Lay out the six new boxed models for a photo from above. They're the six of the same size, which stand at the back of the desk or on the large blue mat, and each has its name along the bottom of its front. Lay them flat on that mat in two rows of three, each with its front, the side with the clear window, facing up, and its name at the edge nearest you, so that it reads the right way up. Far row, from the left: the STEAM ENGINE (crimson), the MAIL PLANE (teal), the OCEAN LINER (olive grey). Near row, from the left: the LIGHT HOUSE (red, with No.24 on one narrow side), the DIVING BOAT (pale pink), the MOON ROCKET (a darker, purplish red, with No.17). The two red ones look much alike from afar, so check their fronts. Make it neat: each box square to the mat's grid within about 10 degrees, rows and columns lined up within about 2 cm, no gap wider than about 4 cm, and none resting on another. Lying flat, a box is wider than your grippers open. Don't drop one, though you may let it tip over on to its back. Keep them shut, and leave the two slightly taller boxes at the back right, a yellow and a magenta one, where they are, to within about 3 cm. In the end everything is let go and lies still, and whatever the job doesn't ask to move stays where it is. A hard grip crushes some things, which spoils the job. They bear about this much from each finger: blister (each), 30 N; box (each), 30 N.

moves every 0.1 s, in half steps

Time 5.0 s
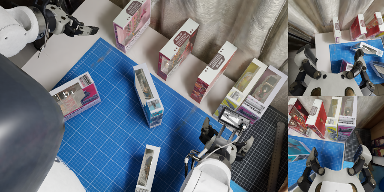C571 R558724304540556573587501451121e498721197 L460694376556561556570500429120e363700321

R484498518500498500495
R468496536500496500495
R450492571500488503485
R442490595499482504488
R439486612499480504480
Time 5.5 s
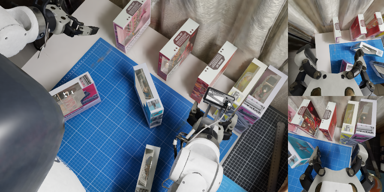C571 R547723320532558575591502460103e501721208 L460694376556561556570500429120e363700321

R438484619496478504486
R436484621491474506479
R438482619489472505486
R438482614480470508480
R438482605472468511486
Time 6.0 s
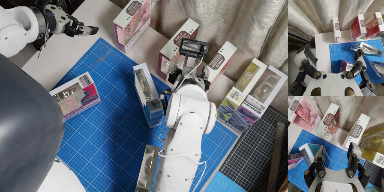C571 R530721348508570571598506483072e509713236 L460694376556561556570500429120e363700321

R445472581463470508488e549412628
R451468559456472506494e600374603
R468466534459476504500
R497470508459482495500
R499470493458484494500e571332550
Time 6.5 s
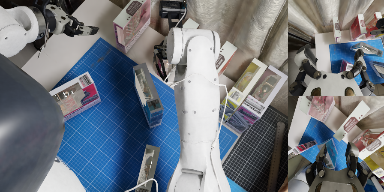C571 R517715357486591539599513504063e528682259 L460694376556561556570500429120e363700321

R499466487459484492500
R504466485462486492500
R497470480463484494500
R502474479469486491500
R507476479475488488500
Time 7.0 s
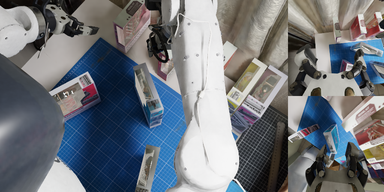C571 R511709352482598504597517516063e525648271 L460694376556561556570500429120e363700321

R509484480479488490500
R513488482483490488500
R516492485487492487500
R514494486489490489500
R507498485492490491500
